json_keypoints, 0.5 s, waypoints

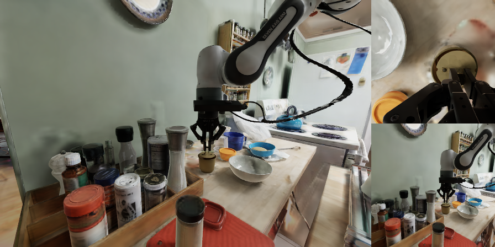R 460 288 96, -2 1 -100, 66 76 -1, 14. Camera 132 689 293, 73 -65 -20, -66 -75 1
{"arm": {"points": [462.6, 287.3, 215.8, 448.6, 275.5, 96.1, 470.7, 300.9, 95.7]}}

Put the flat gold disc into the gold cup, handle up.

{"arm": {"points": [462.2, 284.4, 201.5, 454.3, 277.5, 81.5, 467.5, 292.7, 81.5]}}
